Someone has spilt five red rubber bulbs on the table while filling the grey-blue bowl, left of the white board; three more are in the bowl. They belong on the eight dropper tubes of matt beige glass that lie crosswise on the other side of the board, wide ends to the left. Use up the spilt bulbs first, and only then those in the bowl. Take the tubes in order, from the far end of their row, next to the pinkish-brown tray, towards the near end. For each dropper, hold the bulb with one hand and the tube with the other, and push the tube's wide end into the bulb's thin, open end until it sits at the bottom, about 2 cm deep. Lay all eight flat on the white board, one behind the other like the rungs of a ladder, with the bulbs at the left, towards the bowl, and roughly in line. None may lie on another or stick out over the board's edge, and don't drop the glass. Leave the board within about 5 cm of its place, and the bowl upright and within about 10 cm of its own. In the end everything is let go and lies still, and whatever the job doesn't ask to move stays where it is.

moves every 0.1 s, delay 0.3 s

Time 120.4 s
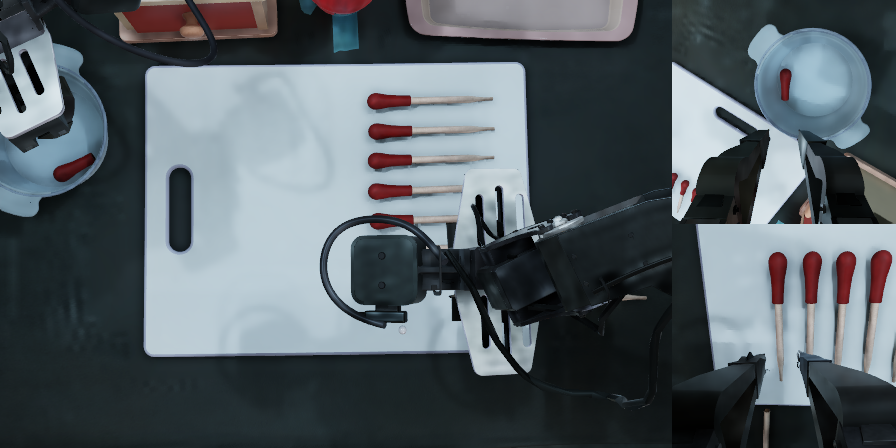C587 R535664250488599496501496400018 L447655280512597477453526585024

R559506513500502495500
R549519509503501491500
R523525503505501489500
R502525497505501488500
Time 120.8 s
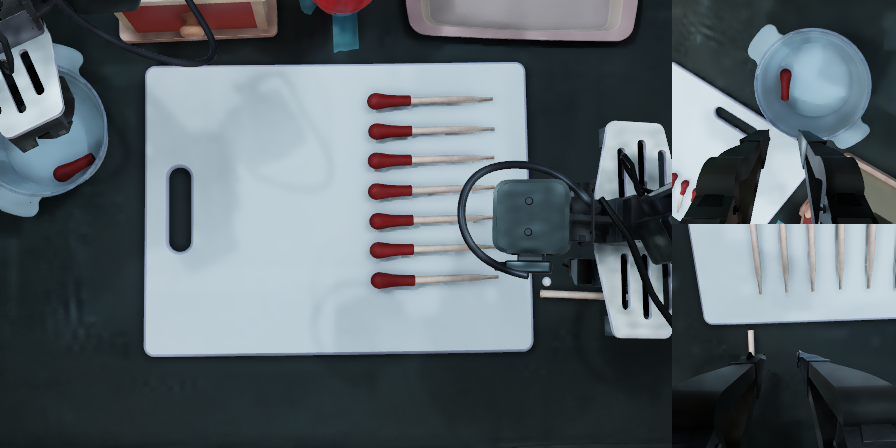C587 R556658256486599494496493400018 L447655280512597477453526585024

R496518498504501491500
R497508499502501496500
R500503500
R500502501
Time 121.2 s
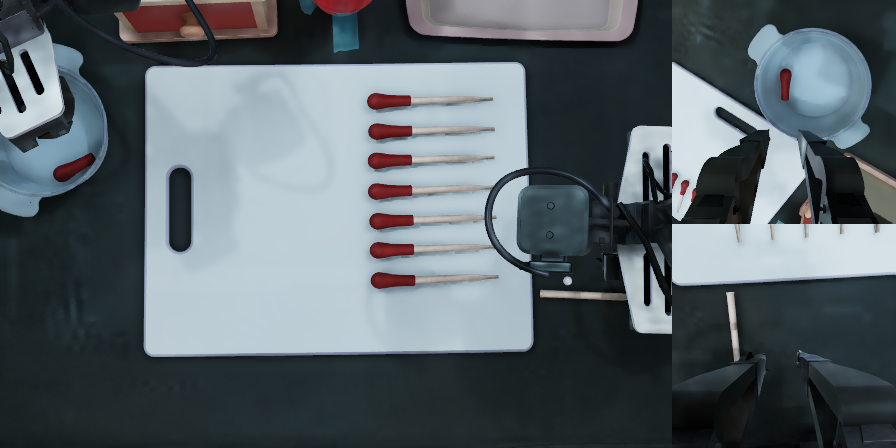C587 R564665256498600499496499400018 L447655280512597477453526585024

R500503501
R500503501
hold
hold
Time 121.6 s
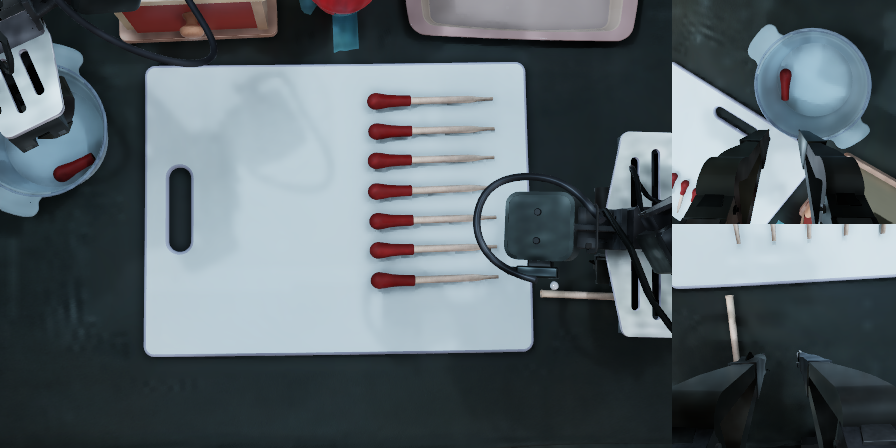C587 R563666256499600500496499400018 L447655280512597477453526585024

hold
hold
L497493490501503494500
L495486480502506488500
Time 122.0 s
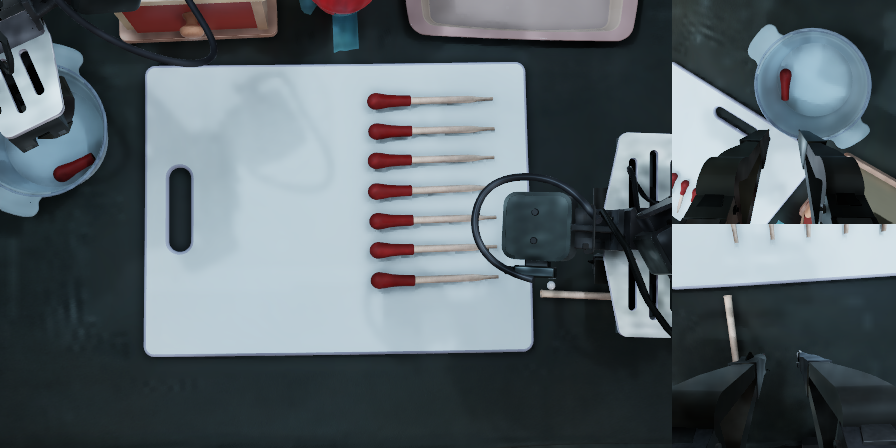C587 R563666256500600500495500400018 L447655280512597477453526585024

L490478467503509477500
L487475459502511469500
L487504483500500481500
L490535510499488496500
L494548519498486509500
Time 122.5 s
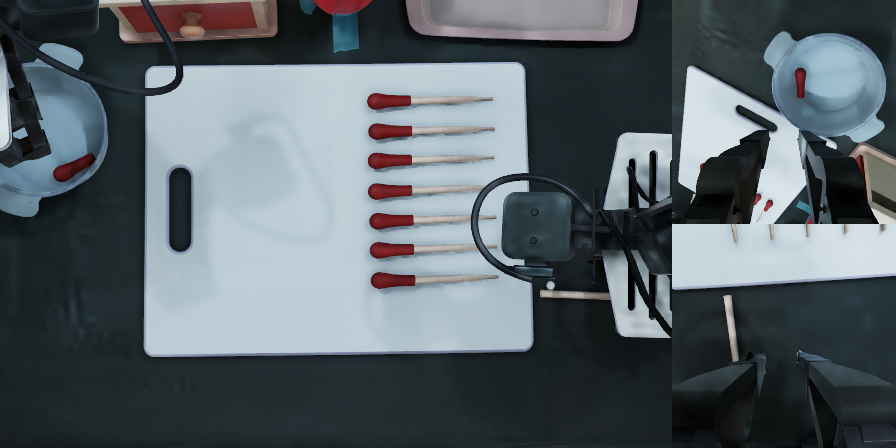C587 R563666256500600500495500400018 L445649273530593480464530588024

L496547514498490514500
L499538503497497515500
L500532497497501515500
L502523496498502512500
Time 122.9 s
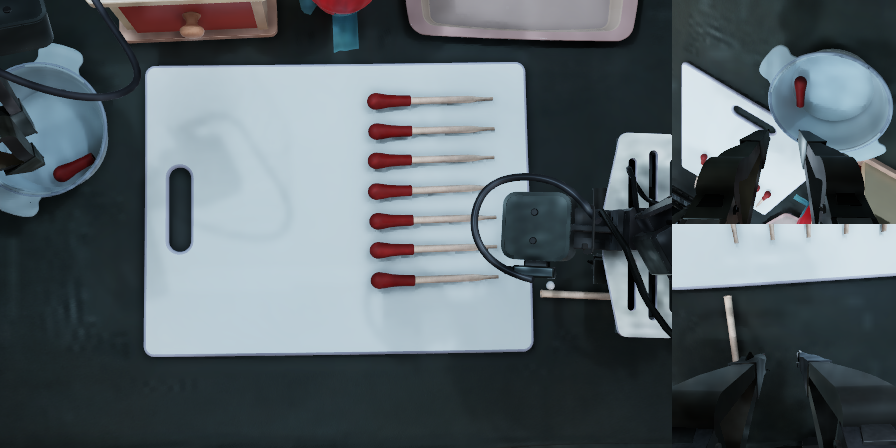C587 R563666256500600500495500400018 L443658274537591483459533585024

L503517496499502509500
L503512495499503506500
L503510495499502505500
L503508496500502504500
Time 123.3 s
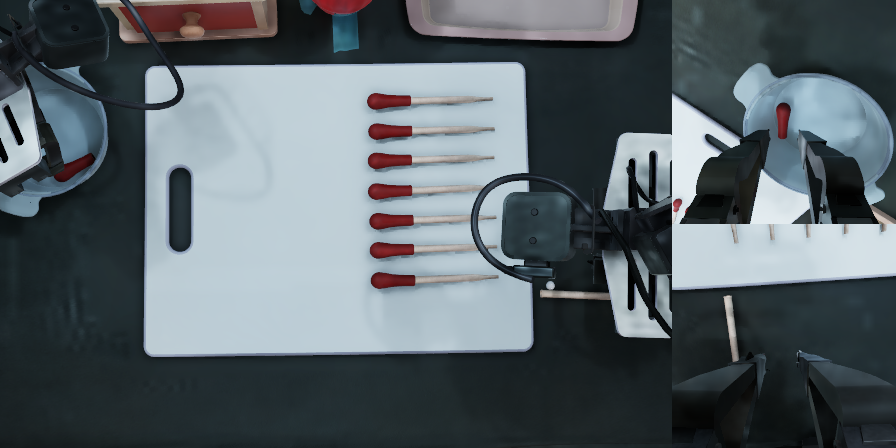C587 R563666256500600500495500400018 L442669274521596479452528583024

L503506496500502503500
L503504496
L503503497500501502500
L503505499
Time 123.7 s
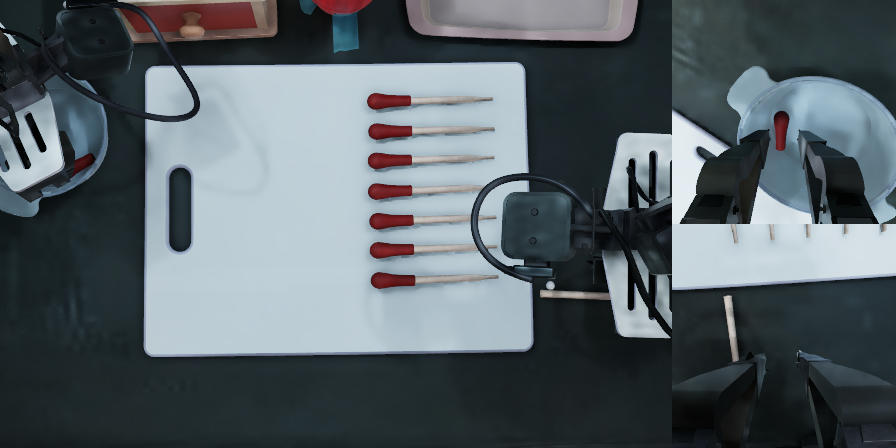C587 R563666256500600500495500400018 L442672273515596478452526584024

L502507501
L501507502
L500507502501501501500
L499506502503500502500
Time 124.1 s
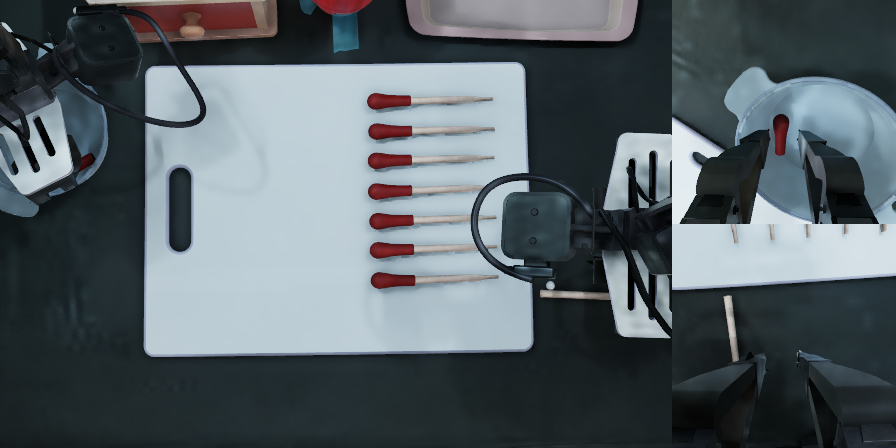C587 R563666256500600500495500400018 L442674273512597478452525584024

L498504501504500503500
L499502500505501503500
L499502500505501503500
L497502503506505503500
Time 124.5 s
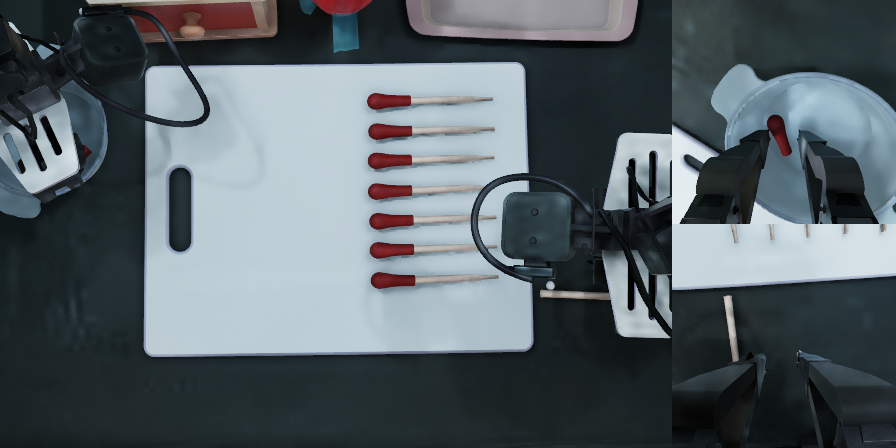C587 R563666256500600500495500400018 L442676274511597480452523585024

L497502506507508503500
L495503509508510504500
L494503511509511504500
L493504511509511504495
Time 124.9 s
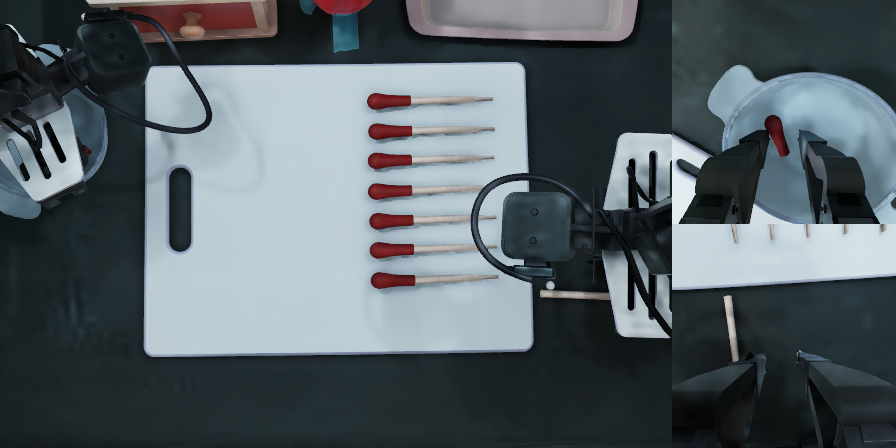C587 R563666256500600500495500400018 L442676275508599486453517587024

L492505512508510504495
L493505510506506504500
L493505509504503504500
L493493507503502498500
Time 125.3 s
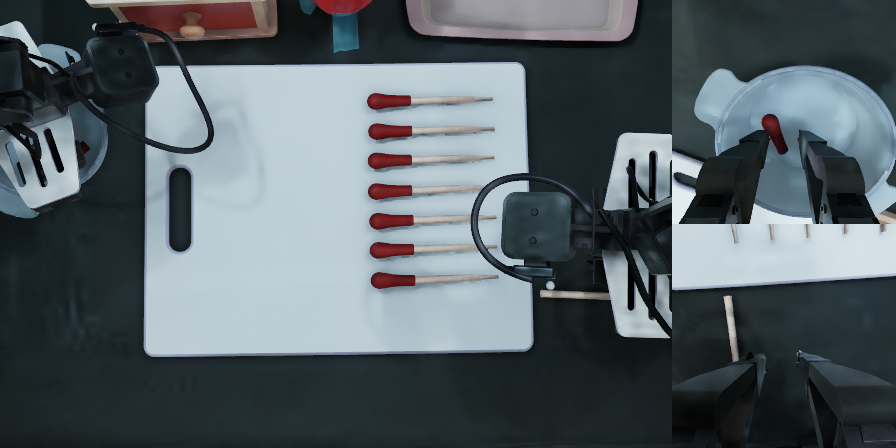C587 R563666256500600500495500400018 L442676276505600493463508593023

L495481507502501491500
L494461503502502482500
L495447498501503476500
L486441496502505478500
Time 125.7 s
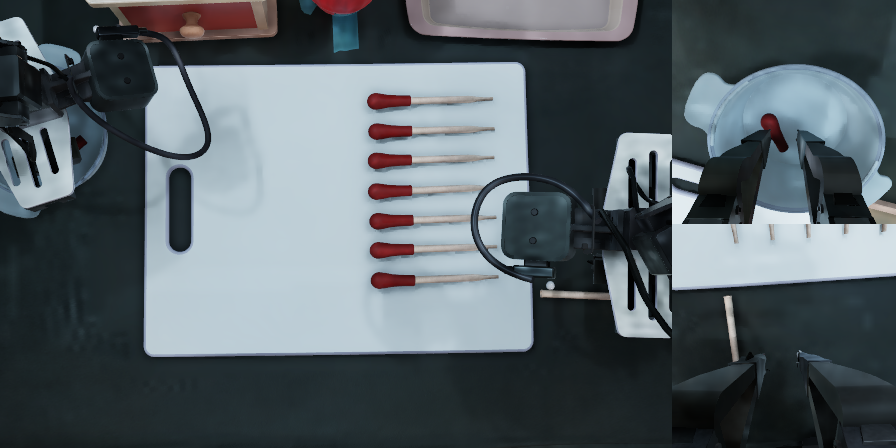C587 R563666256500600500495500400018 L441674278506600497467505594021

L478441495503508482500
L476477511502500504500
L480511528500490524500
L497523527499489527500
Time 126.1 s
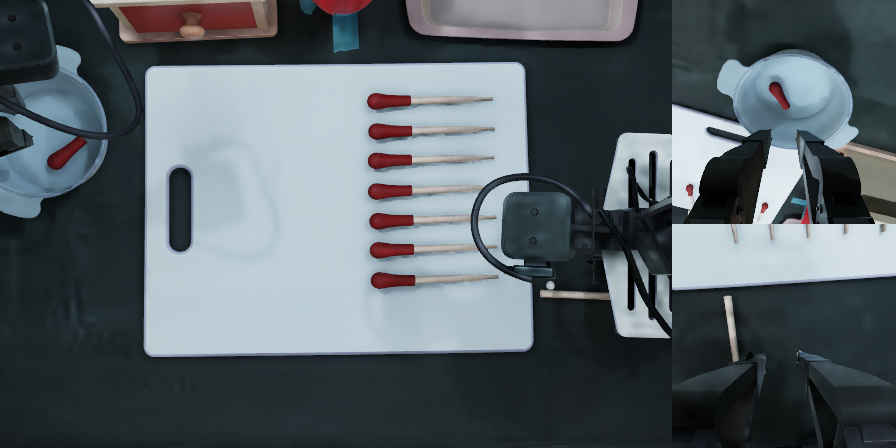C587 R563666256500600500495500400018 L438655278533595499472511595020

L511522515499494521500
L513512504499500511500
L507505501500500505500
L503500500
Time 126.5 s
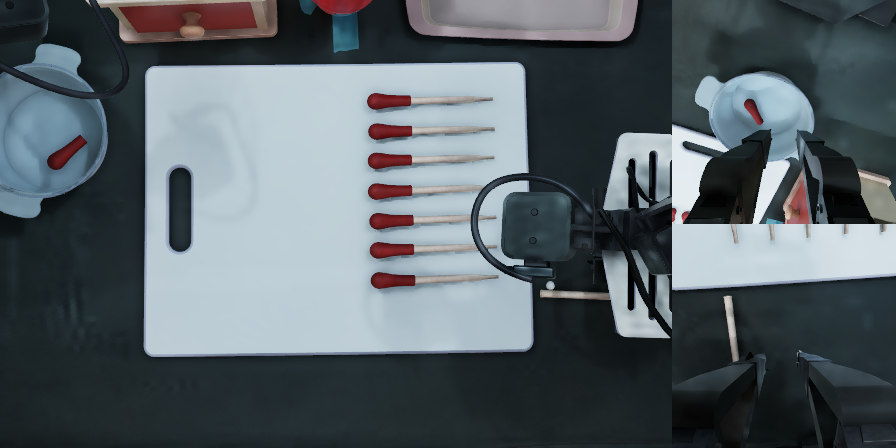C587 R563666256500600500495500400018 L433658285509600499463504593020

L503499500
L503499500
L503499500
L502500499
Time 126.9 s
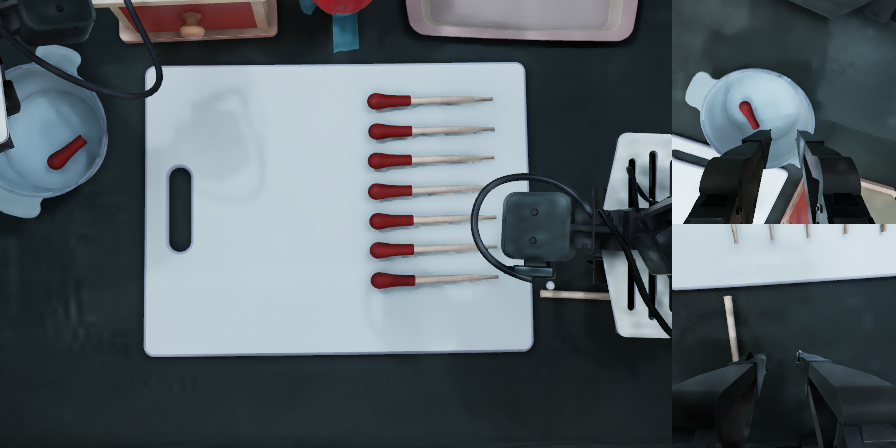C587 R563666256500600500495500400018 L435659285505600499463503593020

L502499499
hold
hold
hold
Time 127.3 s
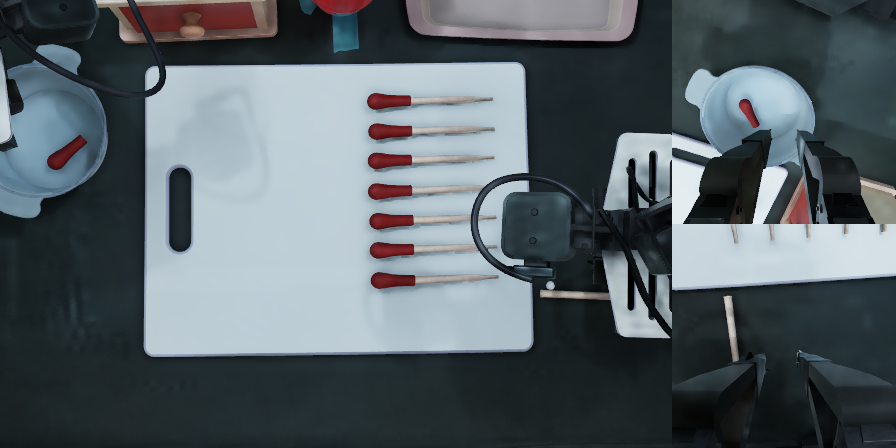C587 R563666256500600500495500400018 L435659285505600499463503593020

hold
R500501488498499503500 L506493489499499487500
R500503475496498507500 L512486478499497474500
R501507466495498508500 L513506472496492476500
R503510464494498508500 L511531472493487484500
R503516478498500502500 L505542484495490500500
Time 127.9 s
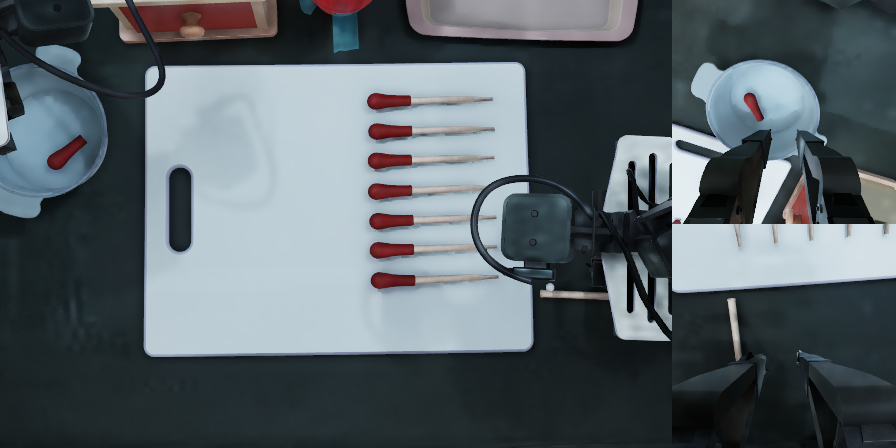C587 R563666254498600498495498400018 L437657284514599500462506592020

R504522491502500497500 L501541492498497511500
R504522499504500494500 L498533498500500515500
R502518500503500495500 L500525499500500512500
R501513499502500496500 L501518500500500509500
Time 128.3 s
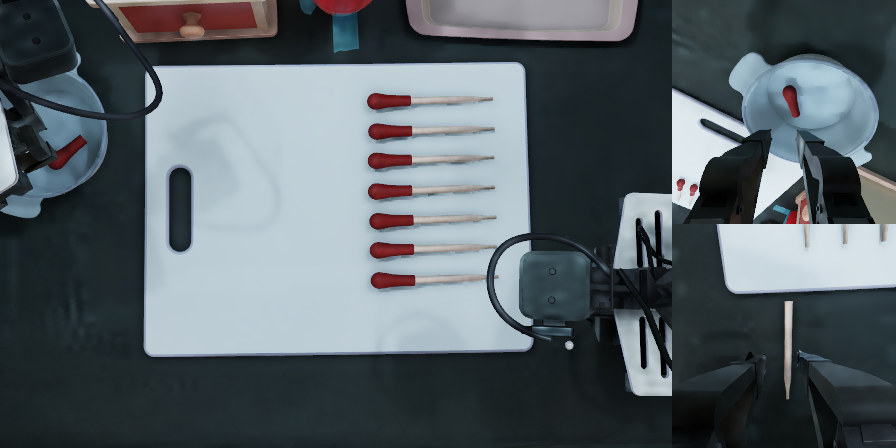C587 R563671243492599494496494400018 L442667276526597498453515587020

R500509499502500497500 L501514499500500507500
R499507500 L500510499500500505500
R500506500501500498500 L500508499500500504500
R500505500 L499506499
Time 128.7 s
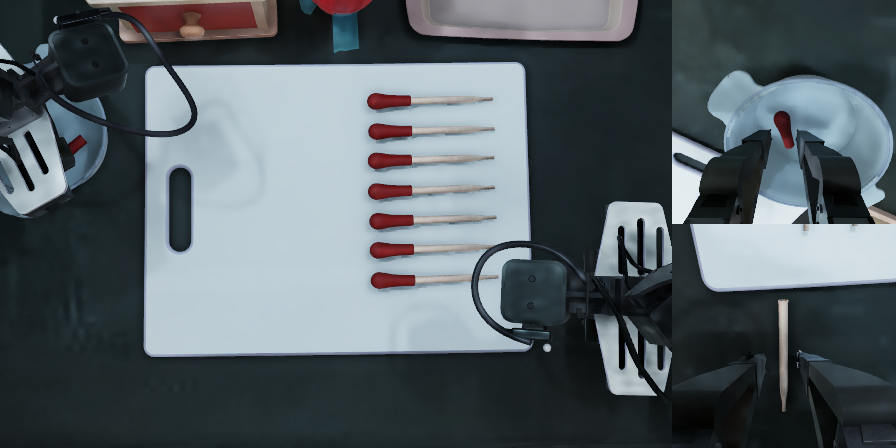C587 R564676244497600498495498400018 L442674276514599498451509587020

R499504500501500499500 L499505500
R499501499501499499488 L500502499500500501488
R499500499500499500488 L500501499500500501488
R500499500500500500495 L500500500500500500494
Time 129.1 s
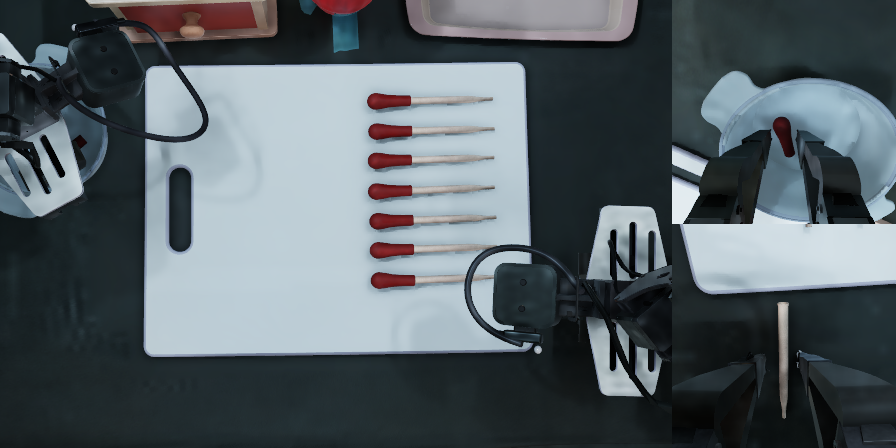C587 R564678244500600499495499400018 L442677275510600498451507587020

R500500500
hold
hold
R500499500500500500507
